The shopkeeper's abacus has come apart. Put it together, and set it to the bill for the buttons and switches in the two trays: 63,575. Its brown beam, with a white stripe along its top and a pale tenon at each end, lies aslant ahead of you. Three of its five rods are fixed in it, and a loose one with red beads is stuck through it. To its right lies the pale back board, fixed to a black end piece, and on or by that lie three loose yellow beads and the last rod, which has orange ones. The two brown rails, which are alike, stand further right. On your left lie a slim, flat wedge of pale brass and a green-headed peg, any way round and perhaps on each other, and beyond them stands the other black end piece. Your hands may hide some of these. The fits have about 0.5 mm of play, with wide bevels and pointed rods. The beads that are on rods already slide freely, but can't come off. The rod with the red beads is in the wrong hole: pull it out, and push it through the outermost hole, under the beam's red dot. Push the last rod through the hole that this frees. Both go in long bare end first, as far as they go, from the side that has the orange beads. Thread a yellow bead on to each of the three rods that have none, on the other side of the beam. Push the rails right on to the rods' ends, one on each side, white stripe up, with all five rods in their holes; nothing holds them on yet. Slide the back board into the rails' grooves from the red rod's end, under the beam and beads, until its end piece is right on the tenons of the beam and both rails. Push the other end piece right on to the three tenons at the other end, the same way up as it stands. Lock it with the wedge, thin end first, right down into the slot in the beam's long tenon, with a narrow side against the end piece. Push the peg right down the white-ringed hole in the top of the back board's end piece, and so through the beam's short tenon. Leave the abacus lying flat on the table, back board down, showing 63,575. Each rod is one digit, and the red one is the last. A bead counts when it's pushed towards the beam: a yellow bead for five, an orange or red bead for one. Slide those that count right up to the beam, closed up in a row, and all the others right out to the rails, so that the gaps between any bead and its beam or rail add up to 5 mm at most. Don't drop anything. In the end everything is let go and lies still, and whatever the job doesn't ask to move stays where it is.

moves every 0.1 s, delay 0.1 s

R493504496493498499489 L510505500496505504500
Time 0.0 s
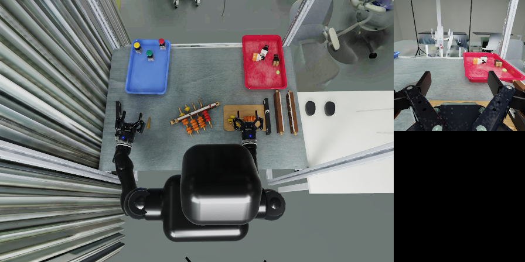C573 R562776366500498600600499500088e560770246 L415772363517493598402510517089e424762250

R485507493486496499489 L519510500492511509500
R482506491484495499483e516499492 L522511500491513510491
R482506491484494498488e522499495 L521510500491512510491e474488503
R482506490485493497482 L522510500491512511490e471485505
R482506491485495498488 L522511499491513512495
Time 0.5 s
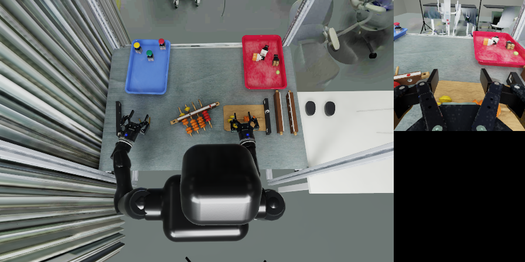C573 R554780361491528596599498510063e564770245 L427778363536514592407499537079e417758252

R482506491485495498483 L522510500491513510493
R482504492485495499488e516499510 L522509501491513510495
R482505492485495499482e519498514 L522508501492513510492e479484517
R483504493485494497488 L522508501492513510495e478482520
R482504493485494498483 L520511500491513511492
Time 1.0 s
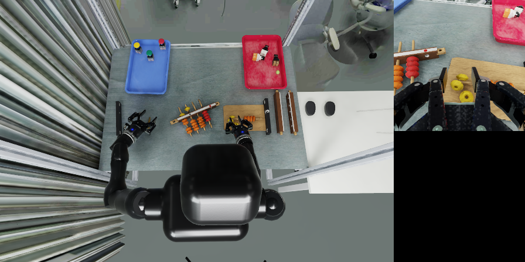C573 R546785356486554583598499518039e568769248 L437784363551535579418493556069e409753258

R482503494486494499488 L521509501492512510495
R489501497492497500493 L521509502492512510493e491485526
R496497501e509498507 L521509502491513510495e490483530
Re512498504 L518510502491513511492
L520509502492512510494
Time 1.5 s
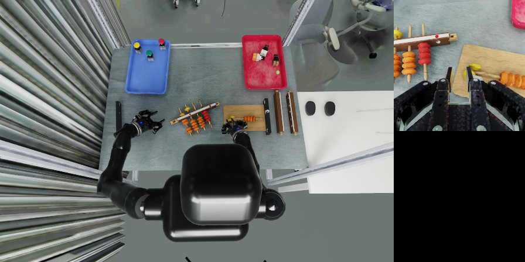C573 R540787354482567572597501524025e569769254 L449791362558560555437490577057e405746271

L521508502493511509493
L519506503494510507495e501485528
L515504503495508505500e499483526
L503501503498504504500
Re509498502 L504501502498503503495
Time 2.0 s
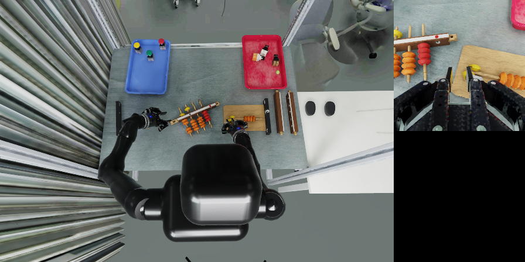C573 R540786354482567572597501524025e570769255 L457795362558571539450493587050e407741283

Re509498502 L506504499496504504495
L509502501497504503500e499487516
L508502501498503502500e497485516
L501502502498503504500
L503502502498503503500
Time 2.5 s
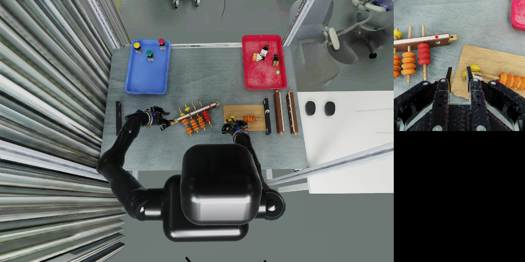C573 R540786354482567572597501524025e572768255 L460797362556576532456495590045e407737289

L506502501498503502500
L505502500e500491509
L502500500e498491506
L497499501
hold
